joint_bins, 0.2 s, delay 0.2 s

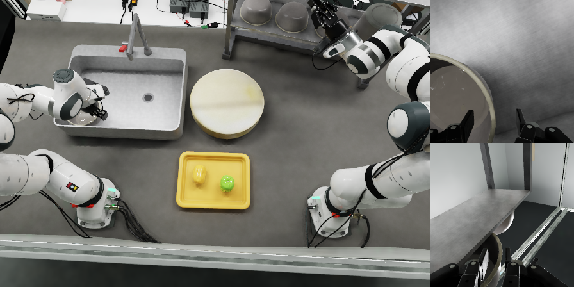R joints -9 2 8 -128 134 106 42, 667 -342 497, 63 69 35, -76 64 11, 26. L joints -29 -14 41 -165 30 154 4, 355 571 86, 4 6 -100, -35 -94 -7, 59. Camera -190 7 1220, 35 0 -94, 4 -100 1

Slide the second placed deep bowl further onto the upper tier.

130 116 135 134 129 159 135 75 128 127 128 128 128 128 128 166
